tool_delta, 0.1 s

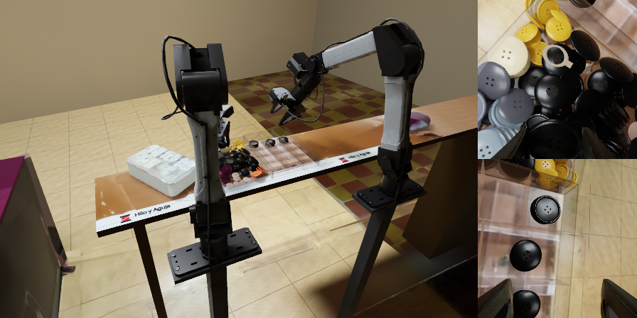R 140 458 979, -59 81 6, -44 -38 81, 58. L -56 491 853, 34 86 39, 88 -14 -46, 35. Camera 578, 0 55 84, 100 0 0

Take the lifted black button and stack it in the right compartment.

R528493491491524489501 L527522473486527494490
